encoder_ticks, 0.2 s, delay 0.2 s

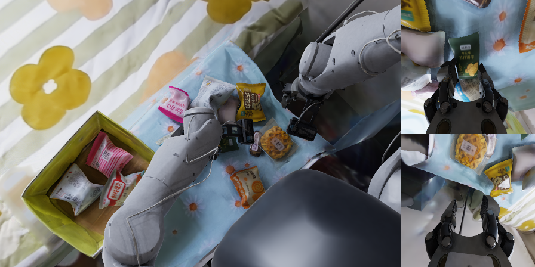R joints -122 54 79 -122 -63 -20 -1, 255 -346 150, -5 7 -100, 87 50 -1, 55. L joints 11 -103 28 -54 41 -44 -32, 328 -119 38, -9 -15 -98, -80 60 -2, 46. Camera 223 29 1179, 14 -12 -98, -66 -75 0
657,2666,2946,656,1334,1821,2035,55,2168,871,2367,1433,2510,1552,1681,46

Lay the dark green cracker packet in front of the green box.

657,2666,2946,656,1334,1821,2035,56,2102,975,2340,1229,2432,1623,1582,41
